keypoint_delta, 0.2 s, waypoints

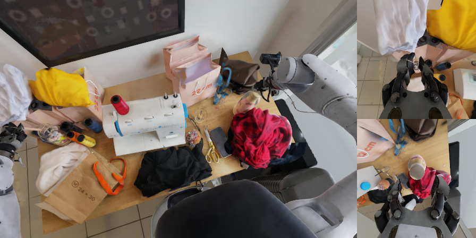R 371 717 377, 1 97 25, 100 1 -5, 80. L -631 696 200, -26 49 84, 96 1 29, 9. Camera 1015, 0 95 32, 100 0 0

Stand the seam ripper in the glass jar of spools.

R500501500496499500505499499 L499505502490500498507500503
